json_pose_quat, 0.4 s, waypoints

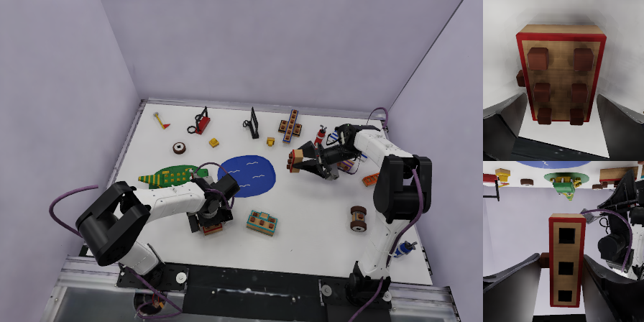R 376 -121 158, -6 83 -56, -100 -7 1, 42. L 178 152 25, 23 11 -97, 39 -92 -1, 85. Camera -135 50 882, 56 2 -83, 7 -100 3
{"right": {"position": [0.376, -0.121, 0.158], "rotation": [0.318, -0.643, 0.604, 0.347], "gripper": 0.042}, "left": {"position": [0.178, 0.152, 0.025], "rotation": [0.030, -0.972, -0.198, -0.122], "gripper": 0.085}}

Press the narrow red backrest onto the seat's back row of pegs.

{"right": {"position": [0.356, -0.089, 0.150], "rotation": [0.313, -0.670, 0.557, 0.379], "gripper": 0.000}, "left": {"position": [0.184, 0.146, 0.075], "rotation": [0.028, -0.973, -0.157, -0.164], "gripper": 0.086}}
